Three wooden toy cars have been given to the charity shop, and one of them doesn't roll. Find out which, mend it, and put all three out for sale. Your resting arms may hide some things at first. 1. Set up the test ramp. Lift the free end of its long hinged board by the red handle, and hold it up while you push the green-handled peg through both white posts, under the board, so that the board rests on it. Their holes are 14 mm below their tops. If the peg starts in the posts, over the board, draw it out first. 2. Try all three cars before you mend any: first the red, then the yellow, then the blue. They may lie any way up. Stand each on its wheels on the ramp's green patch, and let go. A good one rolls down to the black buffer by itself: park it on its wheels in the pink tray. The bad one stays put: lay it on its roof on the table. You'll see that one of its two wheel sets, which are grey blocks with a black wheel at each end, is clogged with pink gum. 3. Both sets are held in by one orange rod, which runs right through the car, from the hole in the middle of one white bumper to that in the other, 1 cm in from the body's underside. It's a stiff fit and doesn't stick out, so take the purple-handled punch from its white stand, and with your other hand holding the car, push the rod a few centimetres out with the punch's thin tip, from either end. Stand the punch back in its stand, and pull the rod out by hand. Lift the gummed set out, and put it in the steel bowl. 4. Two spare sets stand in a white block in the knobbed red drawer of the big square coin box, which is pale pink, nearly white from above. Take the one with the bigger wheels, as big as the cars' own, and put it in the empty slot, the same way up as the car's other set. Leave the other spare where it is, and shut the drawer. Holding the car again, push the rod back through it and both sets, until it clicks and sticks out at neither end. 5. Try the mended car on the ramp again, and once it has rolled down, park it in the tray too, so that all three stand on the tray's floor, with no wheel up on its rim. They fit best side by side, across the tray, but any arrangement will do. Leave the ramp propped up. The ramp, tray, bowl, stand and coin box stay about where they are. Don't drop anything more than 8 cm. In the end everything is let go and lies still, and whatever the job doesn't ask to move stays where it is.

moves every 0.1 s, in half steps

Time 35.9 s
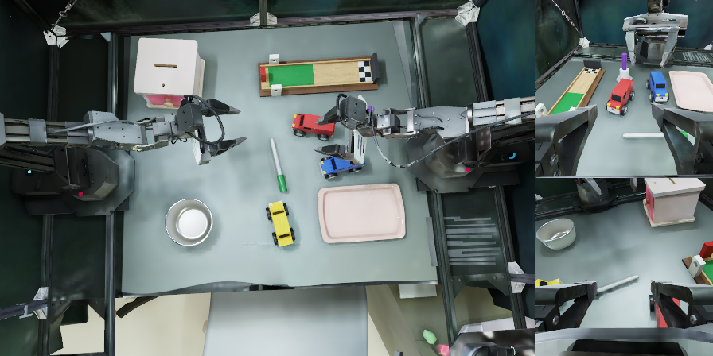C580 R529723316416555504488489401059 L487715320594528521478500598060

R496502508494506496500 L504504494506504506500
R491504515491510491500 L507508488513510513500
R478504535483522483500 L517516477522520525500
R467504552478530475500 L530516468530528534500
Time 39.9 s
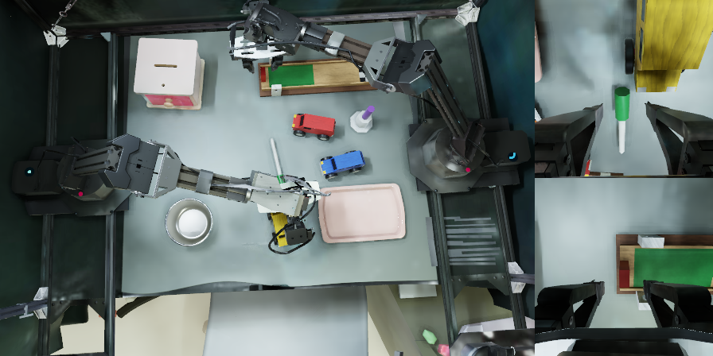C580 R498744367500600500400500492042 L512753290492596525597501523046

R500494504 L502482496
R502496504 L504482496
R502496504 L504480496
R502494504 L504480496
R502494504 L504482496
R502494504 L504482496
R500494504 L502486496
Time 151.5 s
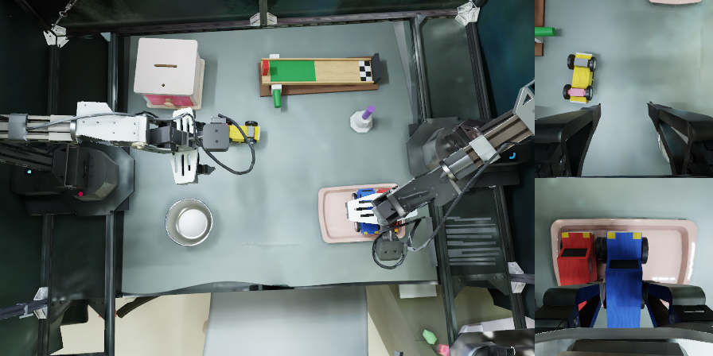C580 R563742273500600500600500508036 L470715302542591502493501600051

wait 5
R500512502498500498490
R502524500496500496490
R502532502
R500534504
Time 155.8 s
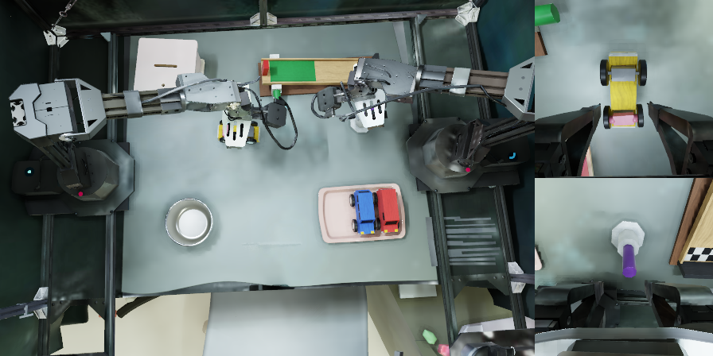C580 R567730336533594502509499400045 L482741326500600500505500600051

R495520514500508496500
R494512504 L500496500
R496504502
hold
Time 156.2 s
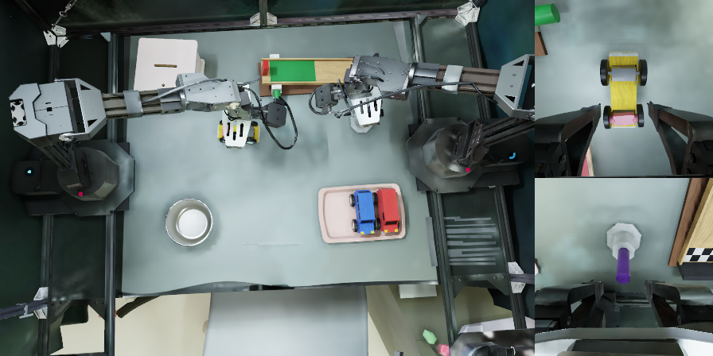C580 R567732337534594501507499400045 L482741326500600500505500600051

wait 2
R498512500 L498514500
R498528500 L500528500
R500538498 L500538502
R502538498 L500542500
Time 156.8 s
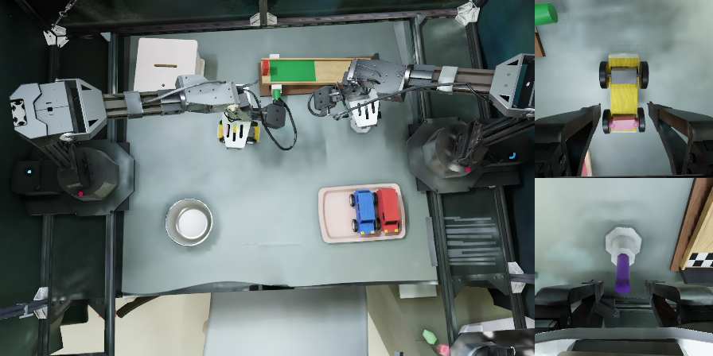C580 R567737337534594501507499400045 L482744326501600501505499600051

R500532500 L500542500
R502526500 L498538500498502504500
R502520498 L498532500
R502516498 L498528500
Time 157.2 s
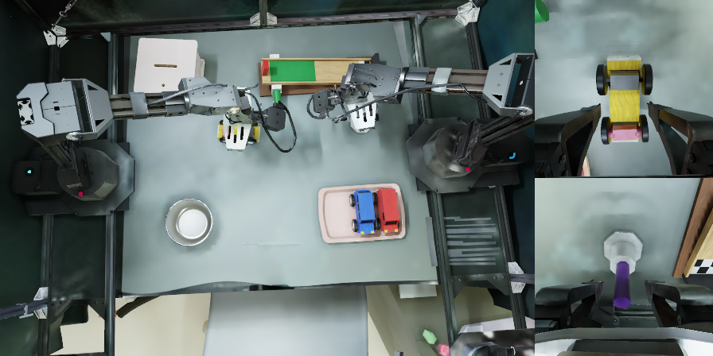C580 R567741337534594501507499400045 L482748327501600500506499600051

R500516498 L498528500
R500516498 L498530500
R502514498 L498530498
R502510498 L496524498
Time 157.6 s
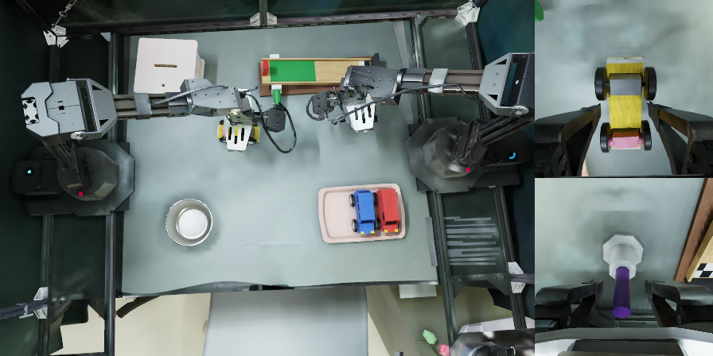C580 R566743337534594501506499400045 L482751327501600500506500600051

R502504498 L496516498
L496512498
L498512498
L498512498
L498512498
L498512498
L498512498
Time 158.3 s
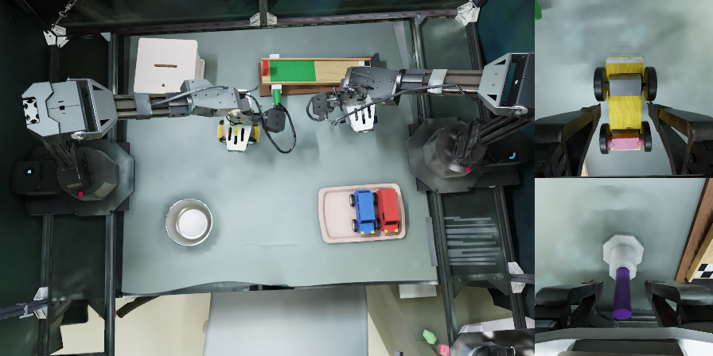C580 R567744337534594501507499400045 L482751327501600500506500600051

L498512498
L498512498
L498510498
L498506498
L498506498
L498506498
L500506498
L500506498
L500506498
L500504500
L500504500
L498506500
L498506500
L500504500
L500504500
L500504500
L500504500
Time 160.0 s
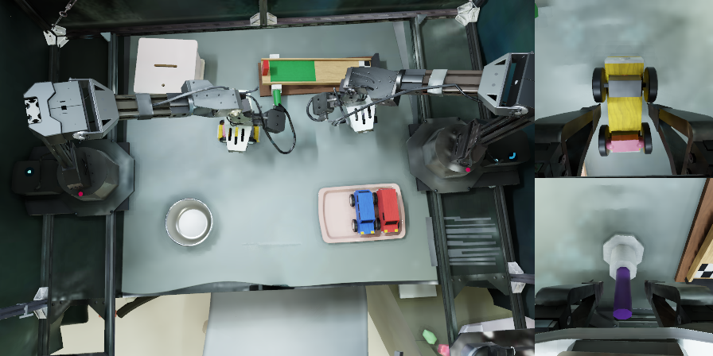C580 R567744337534594501507499400045 L482752327500600500506500600051

R498500500502502502460 L500504500500500500460
R500500500502500500460 L500504500500500500460
R500500500500500500469 L500502500500500500462
R500500500500500500485 L500502500500500500465
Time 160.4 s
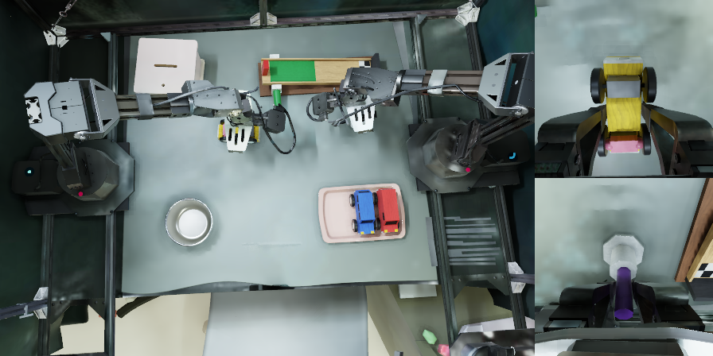C580 R567744337534594502506499400017 L482753327500600500506500600036

R500500500500500500485 L500502500500500500465
R500500500500500500485 L500502500500500500465
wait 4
R498488500
R498476502 L498500500
R494464502
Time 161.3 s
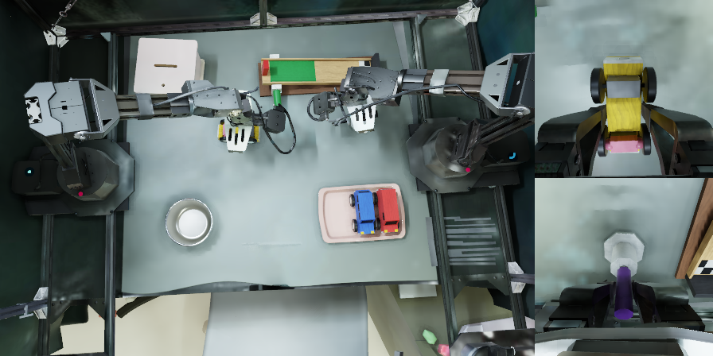C580 R567742337535594501506499400017 L482753327500600500506500600036

R490456503
R490452505
R488450505
R484432507502498506490
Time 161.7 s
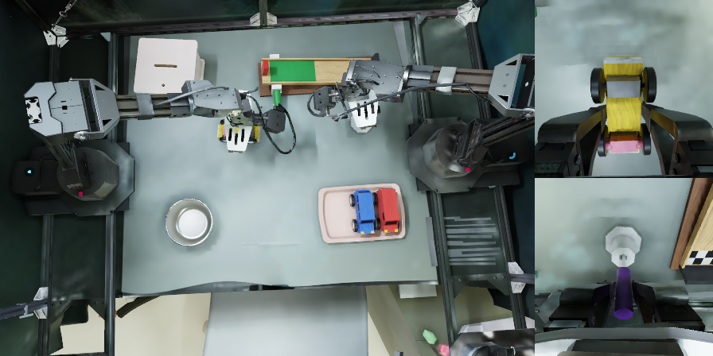C580 R566734337535594502506500400017 L482753327500600500506500600036

R475414508503498510490
R466440504508496529490
R462478500515496545490
R456506493516494557490
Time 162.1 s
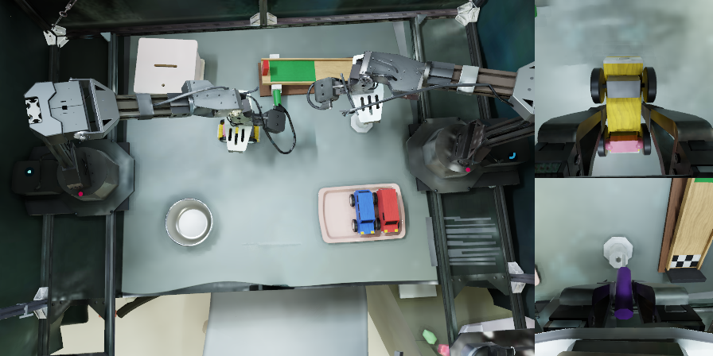C580 R561726337517598508507507400017 L482753327500600500506500600036

R457520489516492561490
R455524487514492563490
R453526487512494563490
R449528485510496563490
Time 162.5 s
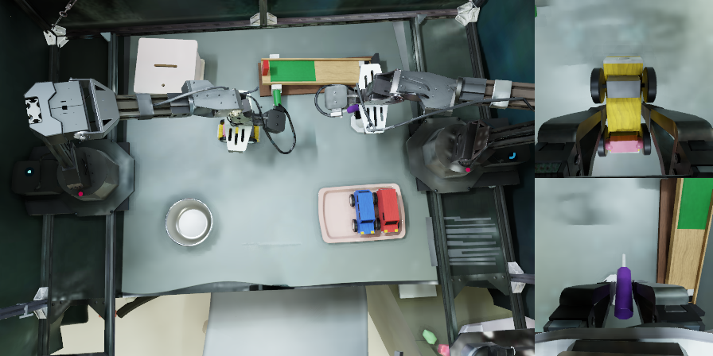C580 R554730335479597516506518402017 L482753327500600500506500600036

R447528485508496563490
R441530482504496564490
R439532480502496564490
R435536478496498564490
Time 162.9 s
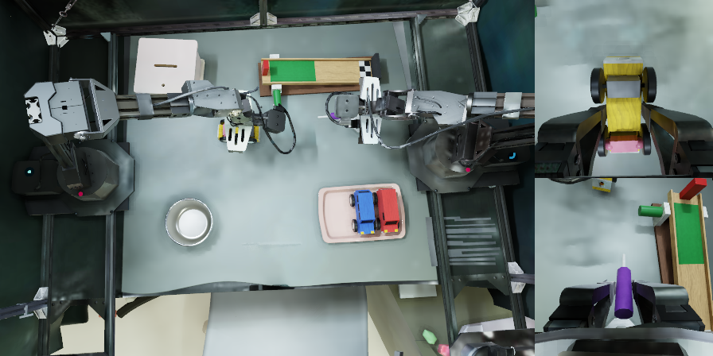C580 R544736332444581518499521402017 L482753327500600500506500600036

R430538474492496564490
R426546471486496561490
R424548471482498561490
R424548471478498559490
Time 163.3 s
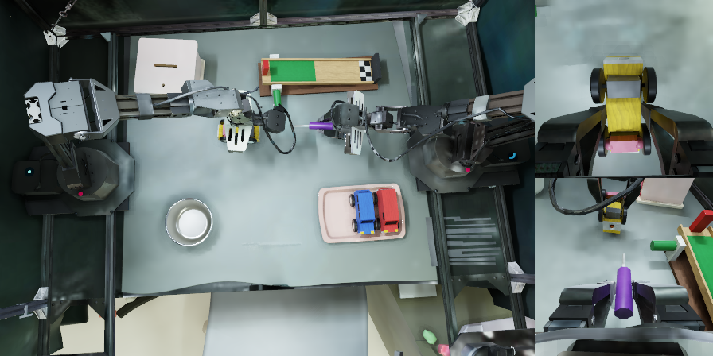C580 R531744328418556512494512401017 L482753327500600500506500600036

R424546471476498559490
R427540481483498543490
R429534490490500527490
R440522496495500514490
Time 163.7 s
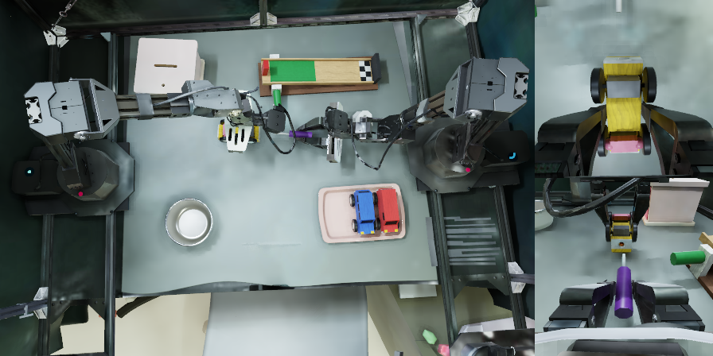C580 R519751325407537507493502400017 L482753327500600500506500600036

R454514497498498508490
R474508498
R486502499
R494498500
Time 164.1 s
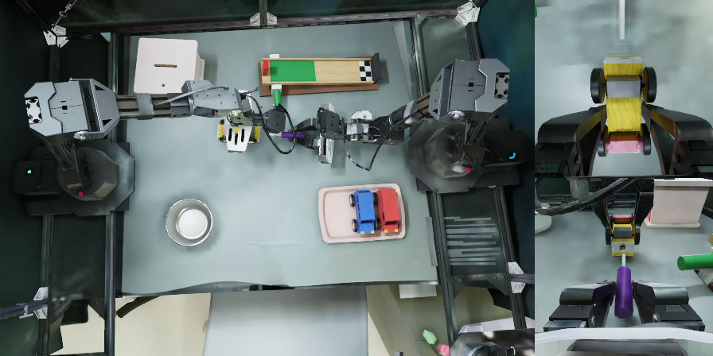C580 R515752325407535506494501400017 L482753327500600500506500600036

R496498500
R496498500
R496498500
R496498500
R496498500
R496498500
R496498500
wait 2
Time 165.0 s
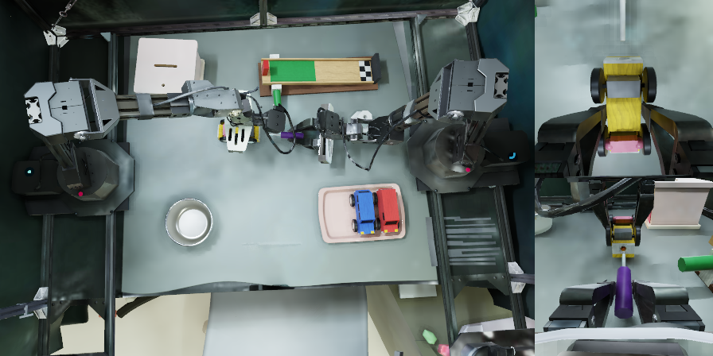C580 R514752324406535506494501400017 L482753327500600500506500600036

hold
hold
R492500499
R486500501
R482502501
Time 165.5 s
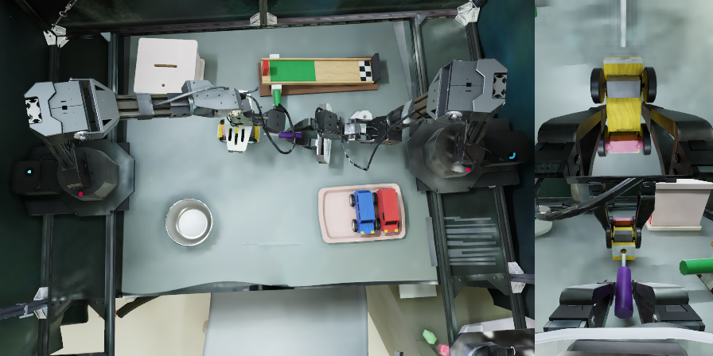C580 R513752324406534506494501400017 L482753327500600500506500600036

R484502501500500498490
R490502499
R496502500
hold
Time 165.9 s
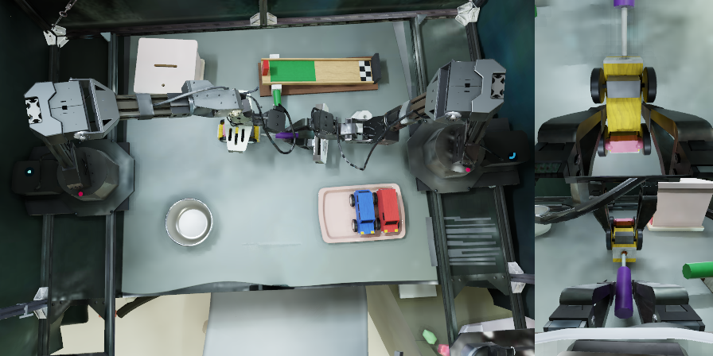C580 R511752324406535505494501400017 L482753327500600500506500600036

hold
hold
R498500500
R494498502
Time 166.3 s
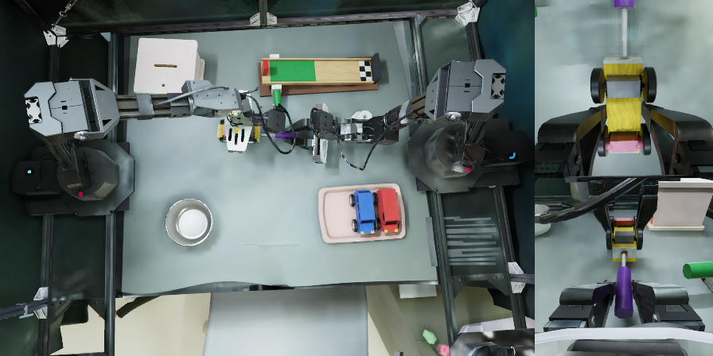C580 R511752324406535505494501400017 L482753327500600500506500600036

R494498502
R494498502
R492498501
R490498501
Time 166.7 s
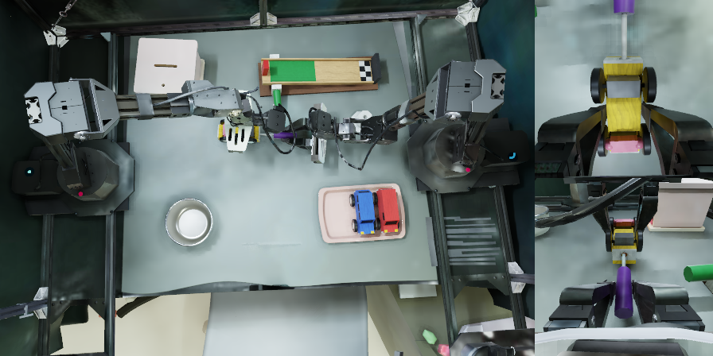C580 R510752324407535506494501400017 L482753327500600500506500600036

R492498501
R490498501
R494498502
R496498500
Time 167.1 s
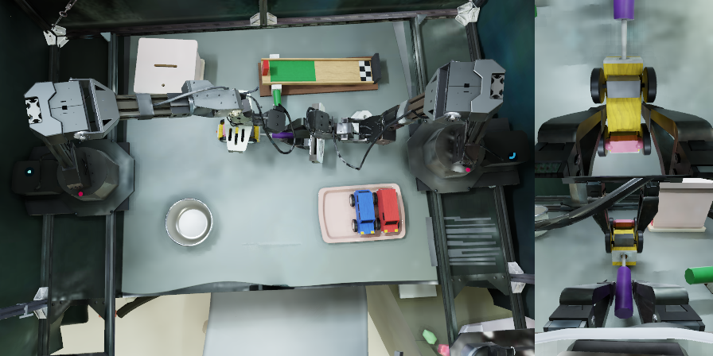C580 R509752325407535506494501400017 L482753327500600500506500600036

hold
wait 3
R492498501
R486498501
R484500501
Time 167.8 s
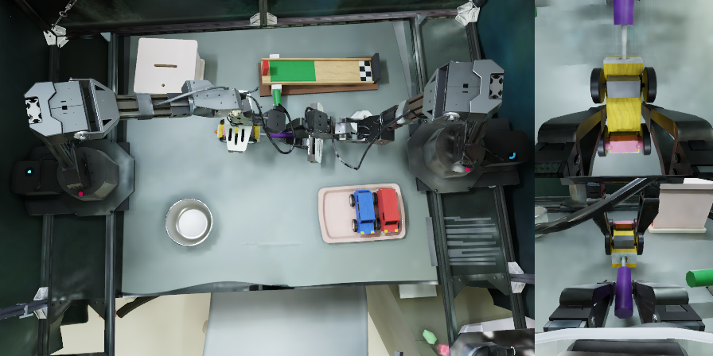C580 R507752325407535506494501400017 L482753327500600500506500600036

R484500503
R482498503
R482500503
R482498501
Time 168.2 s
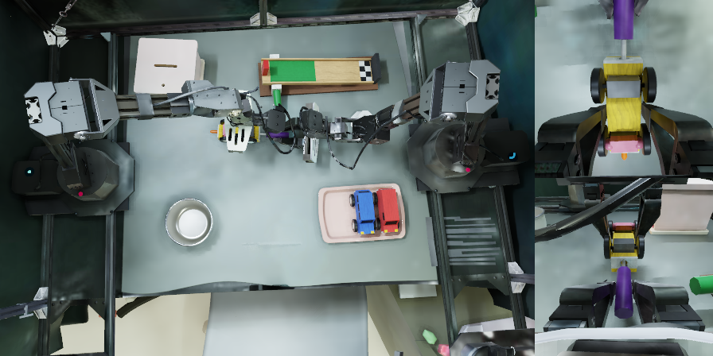C580 R504752325407535505494501400017 L482753327500600500506500600036

R482498503
R482498503
R484498501
R488498501
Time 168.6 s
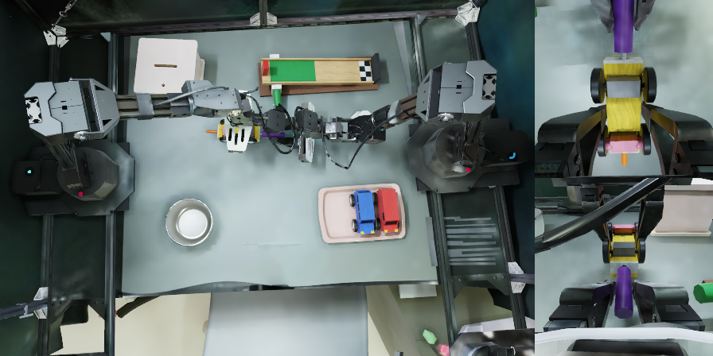C580 R502752325407535506494501400017 L482753327500600500506500600036

R494498500
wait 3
R510498501
R522498499
R536498498
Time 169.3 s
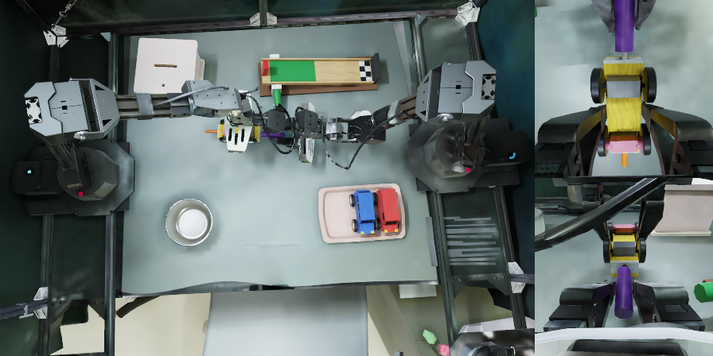C580 R503752325407535505494501400017 L482753327500600500506500600036

R546498499
R548496499
R550496497
R564484496
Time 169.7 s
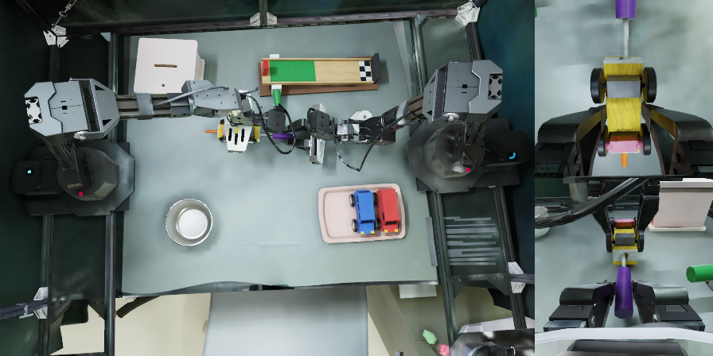C580 R510752324406535506494500400017 L482753327500600500506500600036

R580470499
R593456512503506484490
R601450526504514466490
R602452530501518452490 L498488500
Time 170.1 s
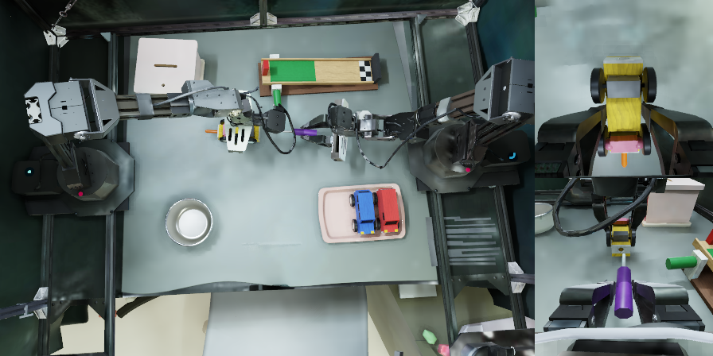C580 R524743325411545509491502400017 L482753327500600500506500600036

R604460531498520444490 L498474500500496500490
R600466528494520439490 L500470500500478500490
R590466528492520439490 L502466500500460498490
R579466525490518439490 L508468502502446494490
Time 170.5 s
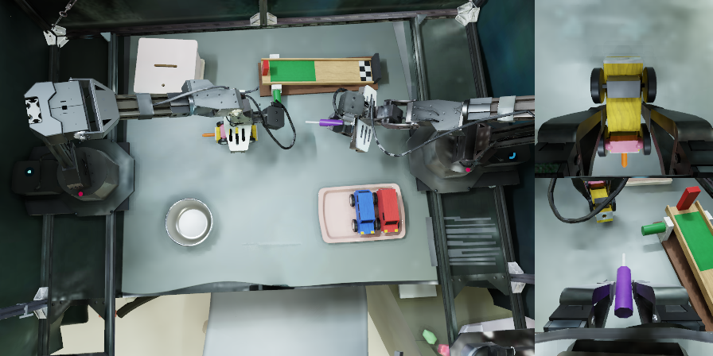C580 R541736329434573515481503402016 L480752326497600499490501599036

R573468525488518439490 L512472503502440494490
R565468522484518441490 L514472505502438492490
R559472520482518441490 L512474505502438494490
R555474519480516441490 L512474505502436494490
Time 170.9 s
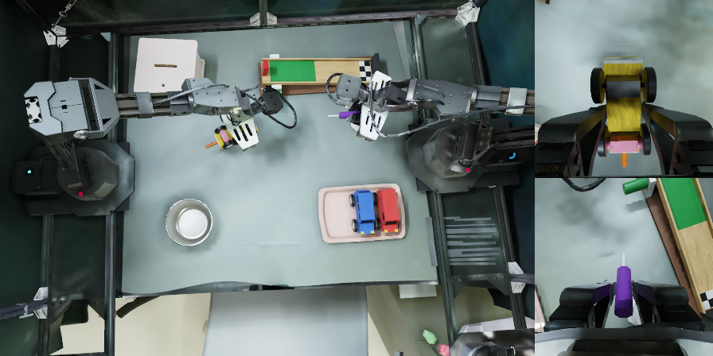C580 R552731332465593512472502404016 L480751326497600499452500588036

R553478519480516441490 L514474505502438494490
R549478517478516442490 L512476505504438494490
R545478515476516442490 L510478503502438494490
R543478515475514444490 L510478505502438494490
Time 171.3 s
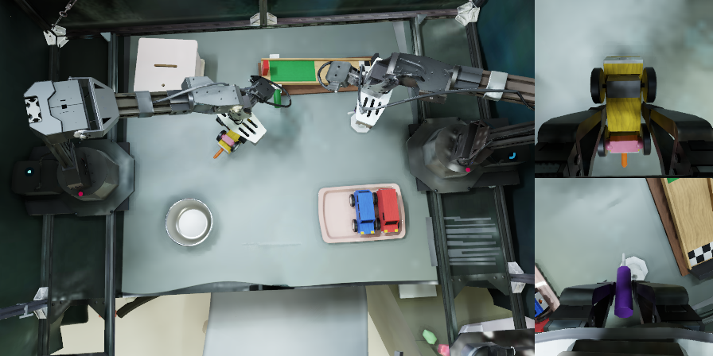C580 R560727334500600501463500407016 L480751326498600498422499562036

R543478515473514444490 L510478505502438494490
R537488512477512450490 L510480505502438494490
R529498512481510459490 L510480505502436494490
R519520509486506473490 L508480504502438496490
